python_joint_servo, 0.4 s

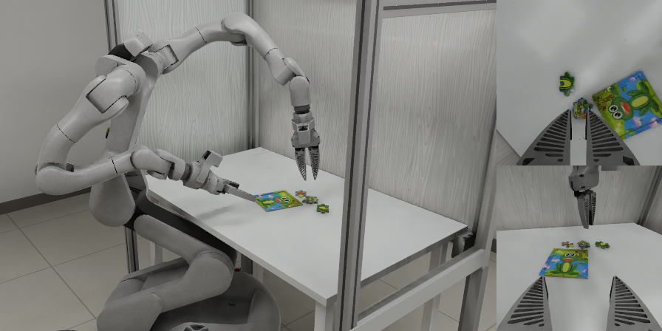R joints -118 -17 -22 -154 -10 -41 10, 350 19 83, 73 50 -47, 56 -83 0, 118. L joints -49 21 138 -90 -63 38 -38, 577 127 111, 15 -3 -99, -99 1 -15, 27. Camera 548 -1704 814, -10 93 -34, 99 11 0
right.servo_j([-2.063, -0.301, -0.381, -2.681, -0.183, -0.713, 0.181])
right.gripper.move(0.118)
left.servo_j([-0.859, 0.374, 2.401, -1.579, -1.095, 0.655, -0.669])
left.gripper.move(0.027)

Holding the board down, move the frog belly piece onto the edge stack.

finish()
